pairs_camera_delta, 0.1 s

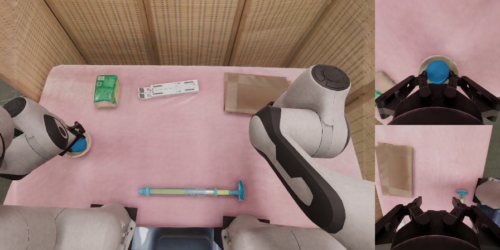R 259 27 695, -2 36 93, -1 93 -36, 85. L -445 73 844, 1 36 93, -61 74 -28, 52. Camera 878, 2 -36 -93

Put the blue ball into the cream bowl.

R: position x=+0 y=+0 z=+0 rotation rx=+0.0 ry=+0.0 rz=-0.1 grip=+1 | L: position x=-7 y=-3 z=+9 rotation rx=-0.1 ry=-1.4 rz=+1.0 grip=+16
